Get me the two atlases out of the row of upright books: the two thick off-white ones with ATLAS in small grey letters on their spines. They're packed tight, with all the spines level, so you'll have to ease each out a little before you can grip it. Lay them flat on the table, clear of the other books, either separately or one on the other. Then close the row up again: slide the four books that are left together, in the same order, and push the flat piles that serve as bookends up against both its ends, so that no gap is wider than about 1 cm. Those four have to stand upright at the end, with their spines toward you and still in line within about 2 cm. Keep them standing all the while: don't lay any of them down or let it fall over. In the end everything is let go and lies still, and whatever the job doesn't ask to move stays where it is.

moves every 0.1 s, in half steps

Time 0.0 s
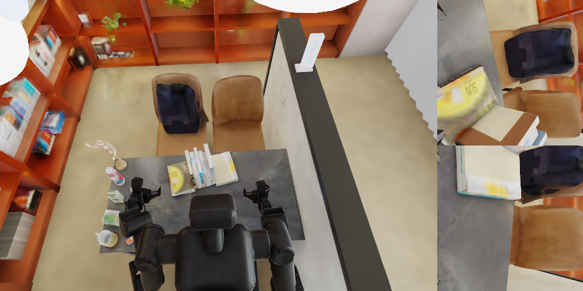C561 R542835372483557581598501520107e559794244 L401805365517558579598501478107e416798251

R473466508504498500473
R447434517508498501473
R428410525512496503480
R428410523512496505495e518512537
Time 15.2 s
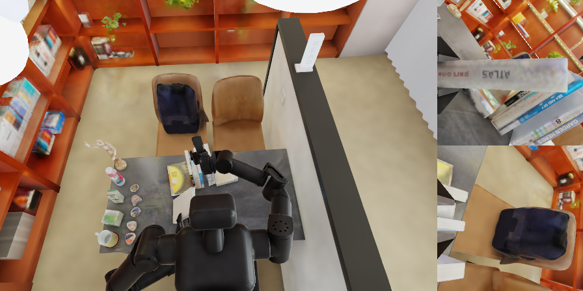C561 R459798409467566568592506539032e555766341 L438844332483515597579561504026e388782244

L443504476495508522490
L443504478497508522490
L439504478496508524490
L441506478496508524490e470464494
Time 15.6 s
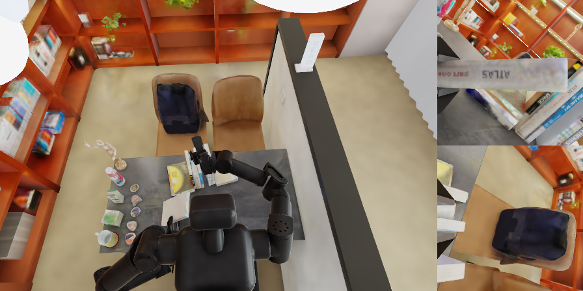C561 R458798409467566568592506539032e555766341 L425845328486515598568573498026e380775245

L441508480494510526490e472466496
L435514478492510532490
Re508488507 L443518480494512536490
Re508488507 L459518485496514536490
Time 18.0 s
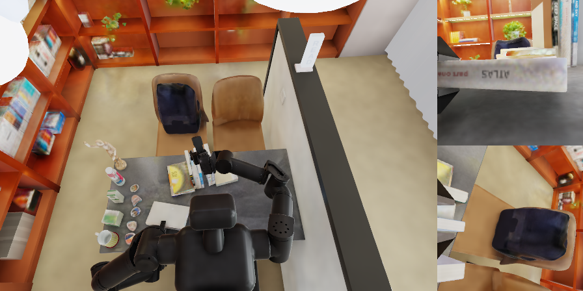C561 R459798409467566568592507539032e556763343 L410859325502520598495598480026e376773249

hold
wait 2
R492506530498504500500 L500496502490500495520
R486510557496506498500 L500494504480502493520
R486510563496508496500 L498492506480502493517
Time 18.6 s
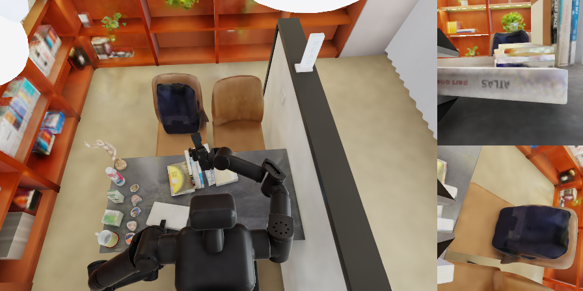C561 R457799416469567567593507536032e551761345 L411858325504527596498596473043e373770250

R484512563496508496500 L496496504478502499519
R482518565494508498500 L496500504474504502516
R486518559494508498500 L498500504478504501510
R491530538498506496500 L498504498474506500513
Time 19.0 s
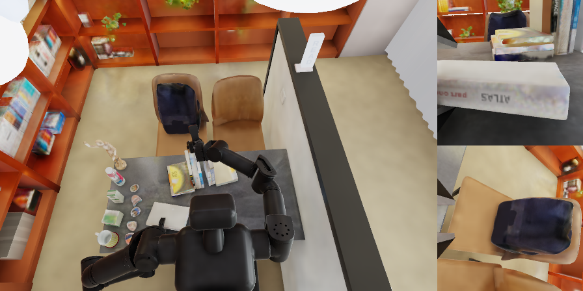C561 R454802428473570566595507531032e541757347 L411858326506543590497590457061e368764254

R495544522 L498510494468506502510
R497558508 L495508480470506504507
R502562500 L496508464474506504500
R500562496 L495494452484504501500
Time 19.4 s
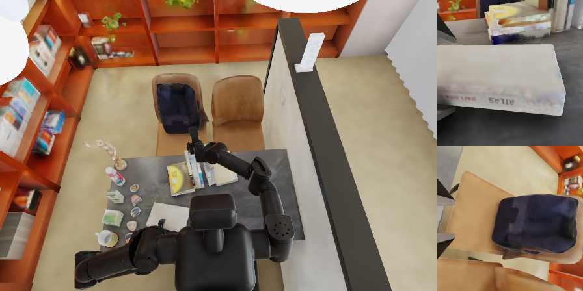C561 R453812430474570567595506531032e537759346 L410859322509558581493581442069e363757258

R500562496 L493478447494502500500
R503540486 L500476470501494488500
R506518476 L506478498506486474500
R506504476 L509476517510484469500
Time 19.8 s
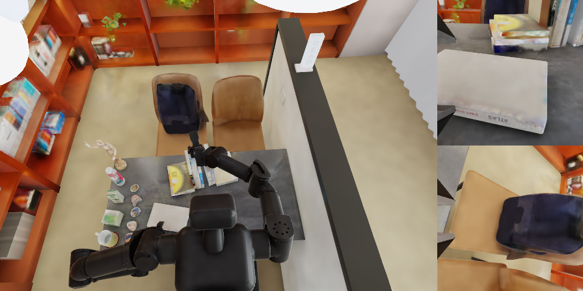C561 R454818427474570567595506531032e538762344 L412853319511554584507584446069e361753259

R505504478 L507478516510484471500
R505502480e518498503 L509482519510484471500
R505502480e516496503 L513484521510484469500
R508496476 L518486525510484469480
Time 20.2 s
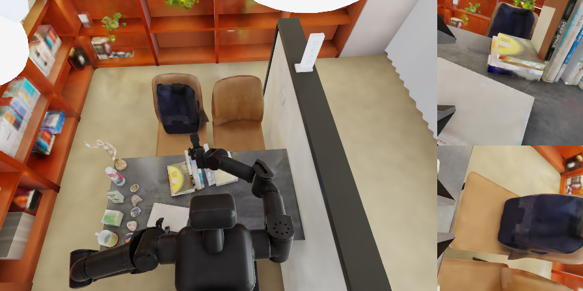C561 R455817424474570567595506531032e541762344 L415847324513543589532583455067e362754258

R508490474 L522490528510484471480
R506488468 L530492536510484469486
R506490466 L533494540510482469500
R506492464 L537496547512482469500e540556465
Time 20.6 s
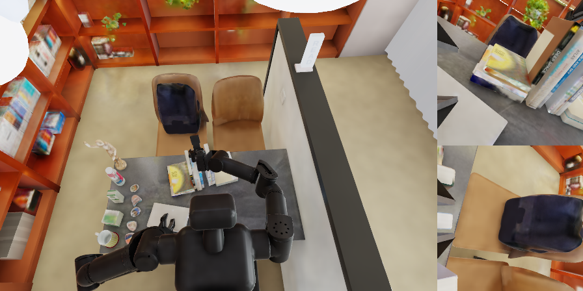C561 R456813419474569567595506530032e546763344 L422845331511532594555577467050e366761254

R507492462 L543498547512482467500e548564465
R509492462 L545502547512482467500
R509494462 L547502549510484469500
R509496462 L549502549510484469500
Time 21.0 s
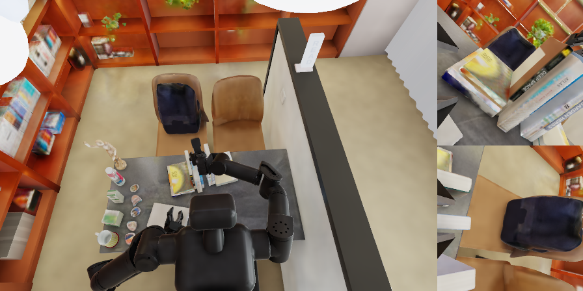C561 R457811412474570567595506531032e550764343 L431844341505521598574564482050e377774250

R507496460 L549500549512484467500
R503498478 L549502549512484467500
R503500492 L549502549510484467500
L551500549510484467500
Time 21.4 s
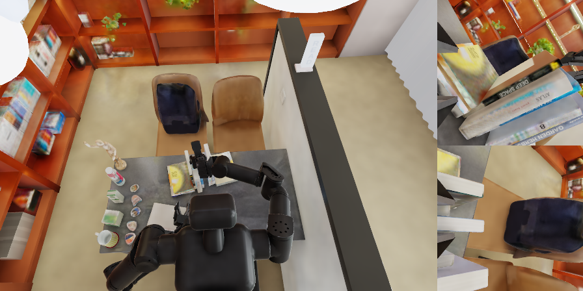C561 R458810408474570567595506531032e553765342 L440843351498512599589546496050e390786250

Re502490506 L551500549512484467500
Re502490506 L553502546512484467500e589554516
L555504544510484467500e591548520
L532506526505490480500
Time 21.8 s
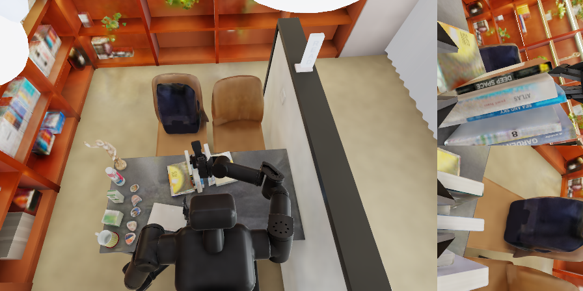C561 R458810408474570567595506531032e553764343 L450842359489505599596525510050e405796254

L531506520505492484500
L533508516505490480500
L543506517507492478500
L525506510503496488500
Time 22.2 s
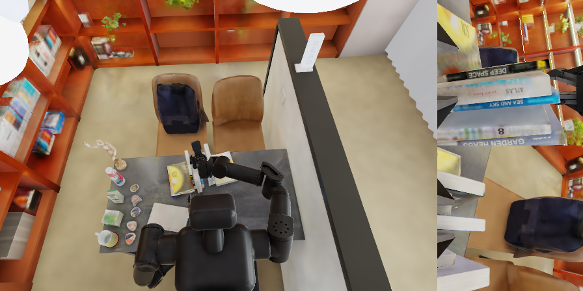C561 R458810408474570566595506531032e553764343 L456842363483501599598513517050e415800258

L520508505501496492500
L520506505503496490500
L524506506503496488500e518508527
L518506505503498492500e510506529
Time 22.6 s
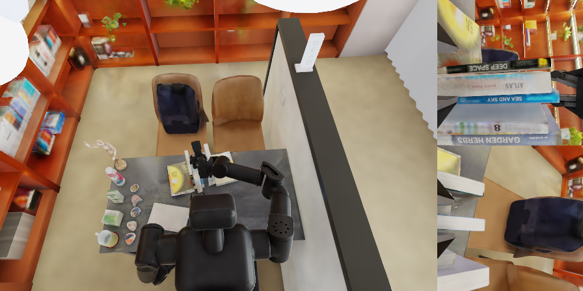C561 R458810408474570567595506531032e553764343 L459843364479500598598506521050e419801261

L518504505502500494500
Re500488506 L514506503500498494500
Re500488506 L516506501501498492500
L514506503501498492500e506504524
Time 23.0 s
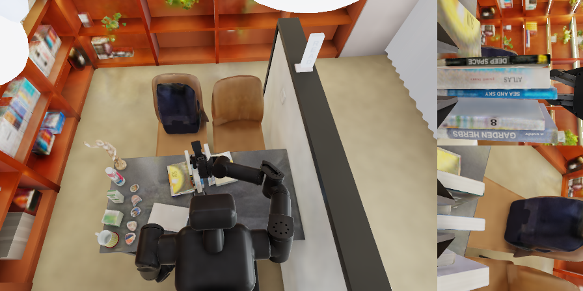C561 R458810408474570567595506531032e553763344 L462843364477500597597501523050e422802264

L512506503e500504526
L510502505
L502504500
L498506498
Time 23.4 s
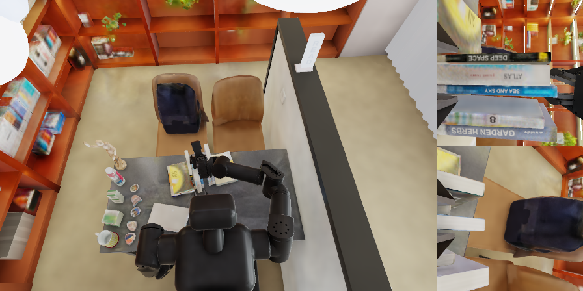C561 R458810408474570567595506531032e553763344 L463843365477500597597500523050e422802266

L500506498
L500506498
L500504498
hold
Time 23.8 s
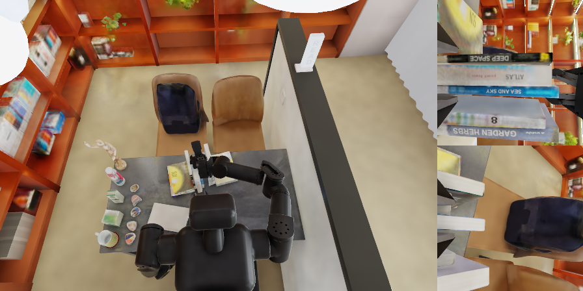C561 R458810408474570567595506531032e553763344 L463843365477500597597500523050e421802266

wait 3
L497498518490500497500
L494494536478500495500
L492486528486500495500
L492488524
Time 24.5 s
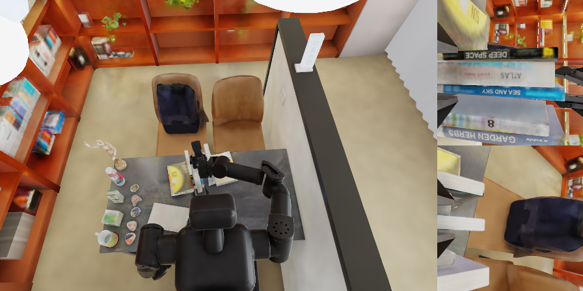C561 R458810408474570567595506531032e553763344 L462843369478510597598500522050e418802266

L492502526496500500500
L490500531e488500529
L493494522e486500527
L497494518
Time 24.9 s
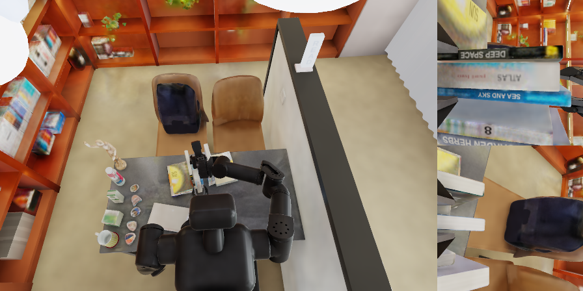C561 R458810408474570567595506531032e553763344 L461843374478512597598500522050e417802269

L497500514
L497500516
L497500516
L495498516
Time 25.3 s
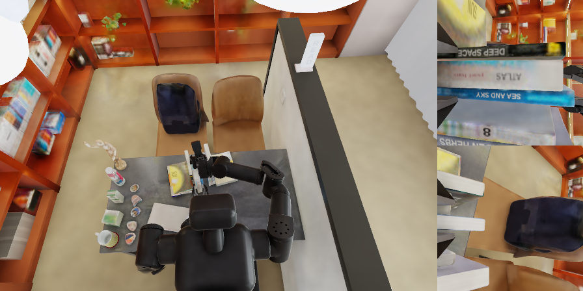C561 R458810408474570567595506531032e553763344 L461844376479512597598500522050e417802271

L495498516e495500522
L495498514e493500522
L499498510502500500460
L498498504500500500460
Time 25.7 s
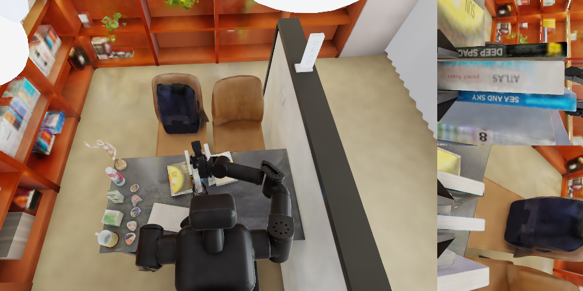C561 R458810408474570567595506531032e553763344 L460844378478512597598500522035e416802274

L500500502500500500461
L500500502500500500470
L500500502500498500470
L500498502500498500470
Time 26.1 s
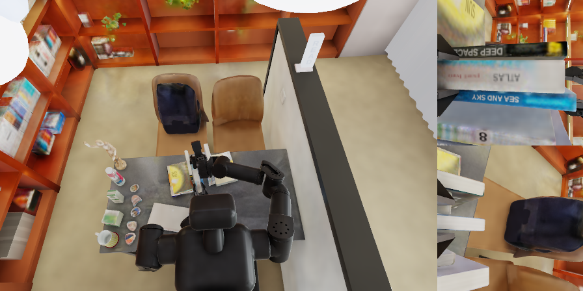C561 R458810408474570567595506531032e553763344 L460844378478512597597500522031e416802274

hold
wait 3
R499474512504502502500 L503498486
R499448522508502503500 L506496472
R498440526510502505500 L512492447
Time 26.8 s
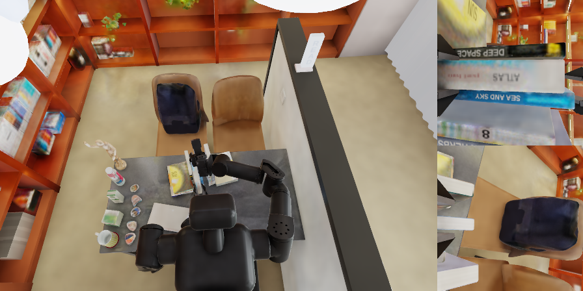C561 R458805410474568569595506530032e553761345 L461844374477512597597500523031e416802272

R499446522510500503500 L517488431
R501456518508500503500 L517488429
R501472512 L517484429
R502490504 L519480429
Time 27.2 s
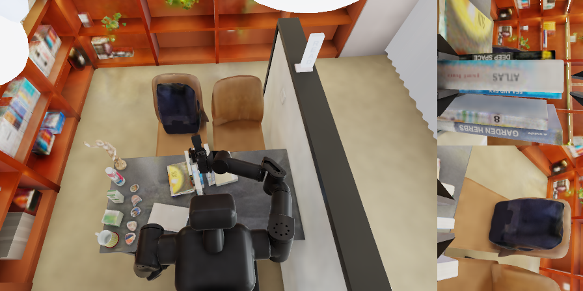C561 R458798413472564572595507530032e554759346 L464842361477512597597500523031e414801264

L519480425
L513486451
L513484453
L516474443
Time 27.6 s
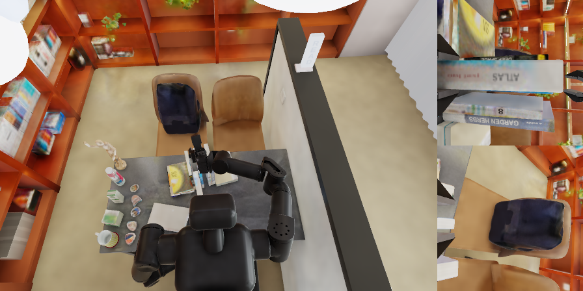C561 R458797413472564572595507531032e554759346 L466839350477512596597501523031e412799258

L519474427e504484436
L515484453e510488447
L490482473495502510490
L469468486496506524490
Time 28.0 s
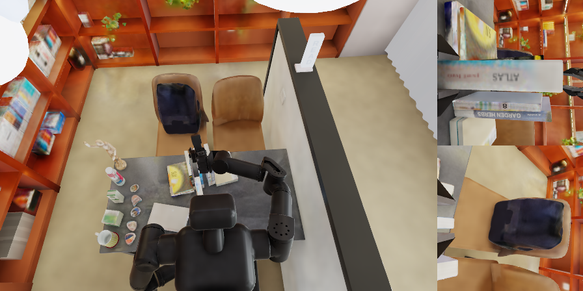C561 R458797413473564572595507530032e554759346 L467837341478514597597507521031e411796249

L449468481498510528490
L438482474496510528490e438460462
L447490478497506522490e458466465
L446494474497504518490
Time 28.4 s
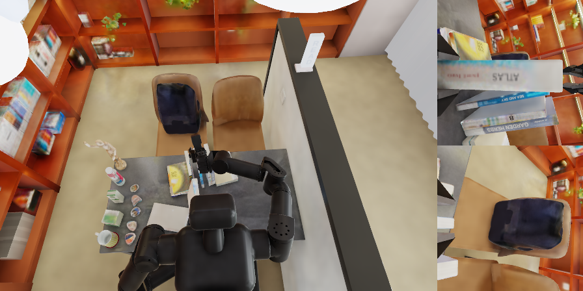C561 R458797413473564572595507530032e554759346 L456835336481514597596525515031e399790244

L442492474497506520490
L432492473498506524490
Re502488504 L455490483501504514490
Re502488506 L455492483499506514490e467466484
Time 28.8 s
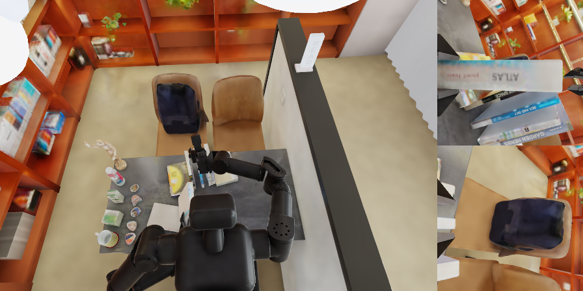C561 R458798413473564572595506530032e554758346 L445835332483514598592538510030e390783243

L443492480499506520490e461456481
L427494475496506524490
L455494483499504514490
L455492487499506514490
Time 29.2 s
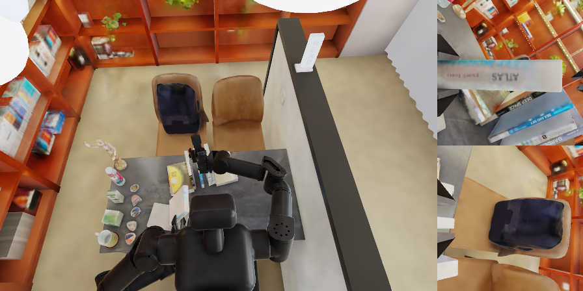C561 R458797413473564572595506530032e554757346 L434836328485515598586550505031e382775241

L445496482499508520490
L429496479498508526490e458450501
L457496487501504514490e480468493
L457498487499506518490
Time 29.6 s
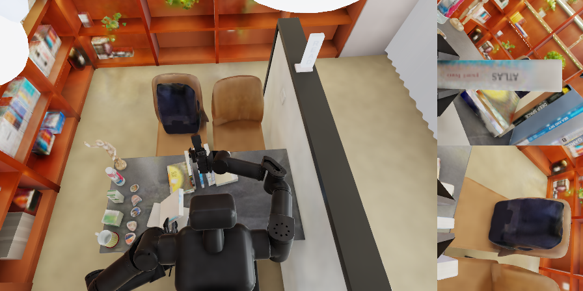C561 R458797413473564572595506530032e554757346 L423836324487516598578562501031e375768242

L445502486498510526490
L449500491498508524490
L460502493498510526490
L462504493498512532490
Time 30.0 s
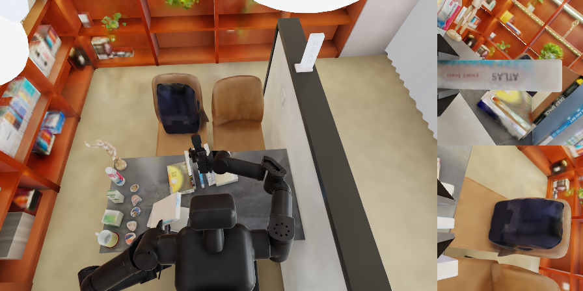C561 R458797413473564572595506530032e554757346 L414839322490517598565576493031e371762244

L470506498498514536490e490482501
L480510499498514536490e496490496
L490512499498512536490
L498514502498514536490
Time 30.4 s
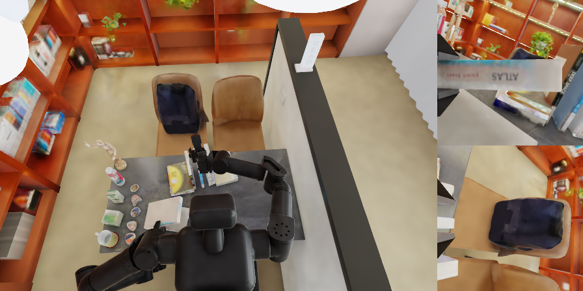C561 R458797413473564572595506530032e554757346 L409842321495519598541590485031e369760245

Re502490504 L506512502500516536490
Re502488504 L506512504500516536490
L506518504500514532490
L506520504502512524490
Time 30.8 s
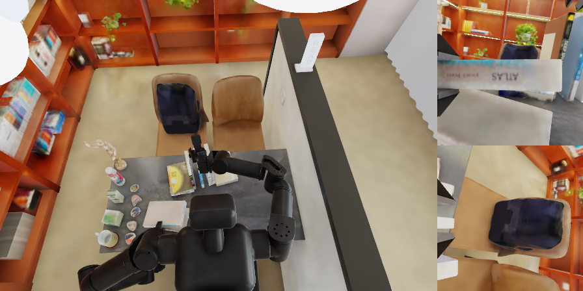C561 R458797413473564572595506530032e554756347 L410846321501520598516597480031e370762245

L506518504503510520490
L504508504501506512490
L504504504501506508490
L504504504503506510490
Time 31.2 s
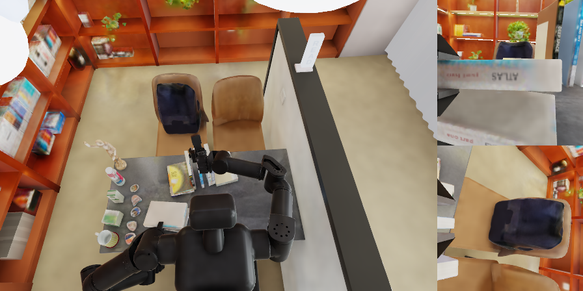C561 R458797413473564572595506530032e554756347 L410850321503521598505598479031e371765245

L504506502503506510490
L506506502501506510490
L504506504501506510490
L504506504501506508490
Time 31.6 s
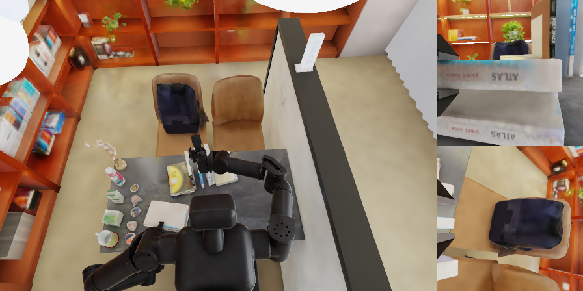C561 R458797413473564572595506530032e554756347 L410851321505521598497598479031e372766246

L504502502
hold
hold
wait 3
Re498504498
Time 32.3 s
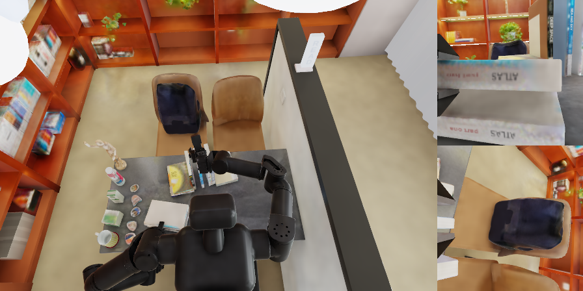C561 R458797413473564572595506530032e554756347 L410852322506521598496598480031e372766246

R494496496498502506500e498512496
R491494489491506513500e499524490
R489490487487508521500e499538482
R491486487484510527500e500550476
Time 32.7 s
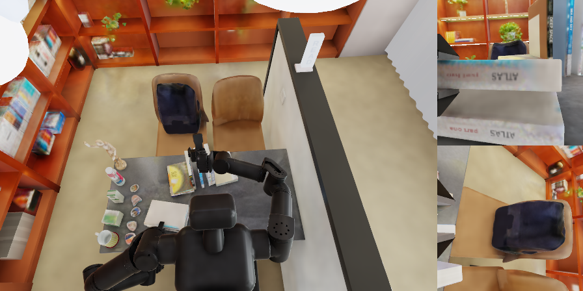C561 R456795412468565569595519526032e555761344 L410852322506521598496598480031e372766246

R499486488482514531500e500558468
R510488495478518533500e501564462
R528492502476522536500e503568454
R549498509476526536500e506570446
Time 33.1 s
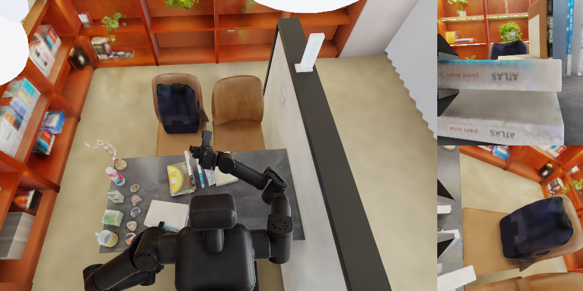C561 R460792412461566564590543509032e555773337 L410852322506521598496598480031e372766246

R571510515474530536500e508570438
R591522518474534534500e509568432
R611536517472538532500e511566427
R629550515472538528500e511560423
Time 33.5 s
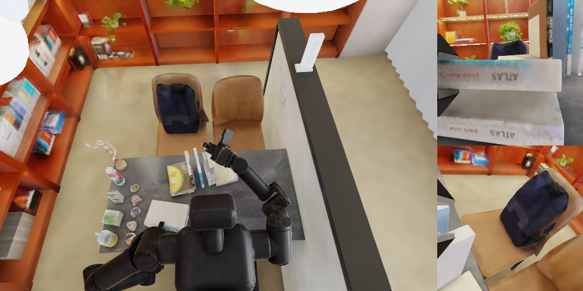C561 R479795416461568562576562480032e558785324 L410852322506521598496598480031e372766246

R642560509474540524500e511554419
R646568500477540520500e513548419
R645572488479538517500e513542421
R640572481479534513500e511534425
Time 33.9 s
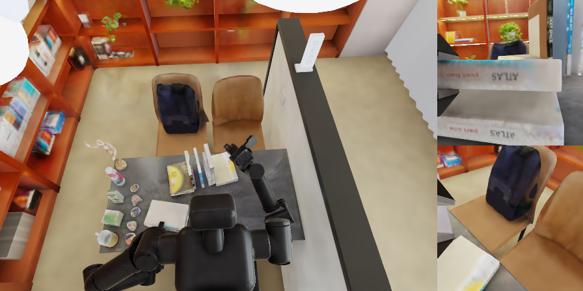C561 R508807416468572561558566453032e560794309 L410852322506521598496598480031e372766246

R626566474481530509500e508526434
R606556473485526507500e508520444
R578544475490520505500e507514456
R547528483494512502500e504508474
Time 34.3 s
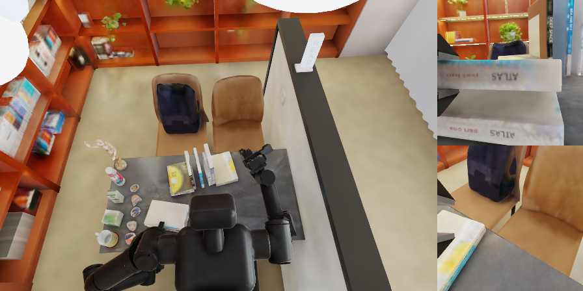C561 R526816412474576560547564439032e562797300 L410852322506521598496598480031e372766246

R519512491e501504488
R506506496
R502504498
R502504498
R502504498
R502504498
R502504498
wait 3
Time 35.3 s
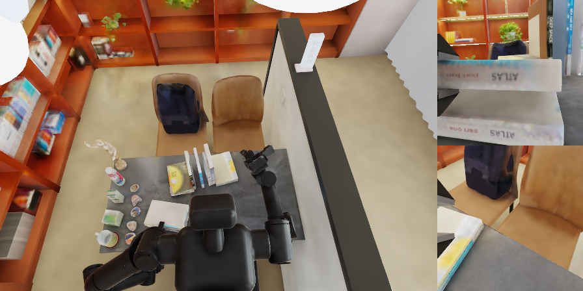C561 R528817411475576559546563438032e562798299 L410852322506521598496598480031e372766246

R500526498490504499540 L500498504488500497515
R498552498480510497540 L500498506476502494515
R496562500476512496540 L499498508468504498528
R492560501478512497540e510488529 L499496510468506502519
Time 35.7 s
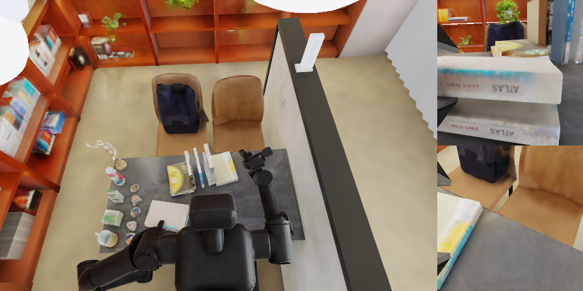C561 R528828411480584550542553427079e559798301 L410852322508538592497593462053e367760250

R496560502478514495534e518484533 L500498506468508504521
R498560500476510492520 L500500500468508504513
R496560500476510494507 L497502484472506502507
R496558504478514495500 L496502470478504503500
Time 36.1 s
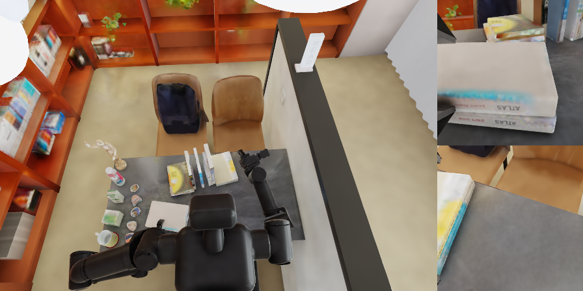C561 R528841410488592537537538415106e559795307 L410853321512556582492583444070e361752258

R494560502478514495500e493482540 L493492457486502503500
R494560502478512497500e499478546 L493478451494500502500
R504550504482508495500 L491464485494498500500
R502540504484508495500 L489454521490498499500
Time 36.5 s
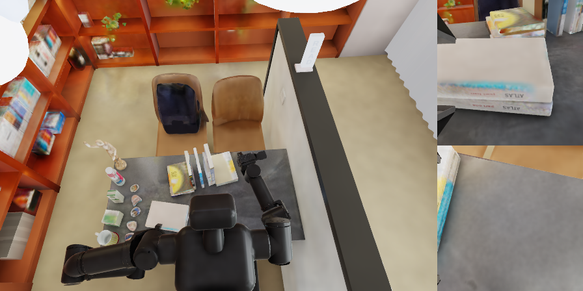C561 R528852410493597523530524408106e556792314 L408848315511561578492579439070e358744263

R496536504486508497500 L489440549494500500500
R496522502490506497500e504482528 L494460534
R498522502490506497500e506480530 L493476542490498501537
R506530506488506493500 L488484557482492501537
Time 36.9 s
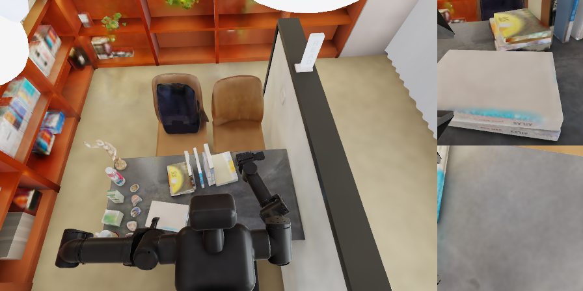C561 R527859409496599515526515405106e554789320 L406841322509568573494574433088e356735275

R504538504486508495500 L490470584484494499527
R496520504492506499500 L490482584480492499508
R498504506 L492492588480492501500
R500498506e519490511 L495494576484492499500
